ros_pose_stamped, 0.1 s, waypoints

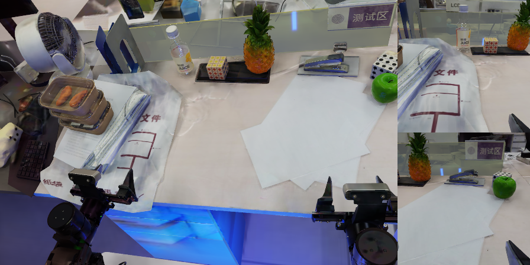R 243 -278 148, 99 9 -8, 9 -99 -5, 88. L 246 285 148, 99 -7 -8, -8 -100 -2, 88. Camera -121 -192 834, 55 31 -77, 18 -95 -24
right_pose: {position: {x: 0.2430, y: -0.2781, z: 0.1482}, orientation: {x: -0.736, y: -0.016, z: -0.675, w: 0.049}}
right_gripper: {position: 0.0878}
left_pose: {position: {x: 0.2463, y: 0.2852, z: 0.1479}, orientation: {x: 0.735, y: -0.036, z: 0.677, w: 0.017}}
left_gripper: {position: 0.0878}

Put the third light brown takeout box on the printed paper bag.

left_pose: {position: {x: 0.2502, y: 0.2860, z: 0.1519}, orientation: {x: 0.741, y: -0.022, z: 0.671, w: 0.015}}
left_gripper: {position: 0.0820}
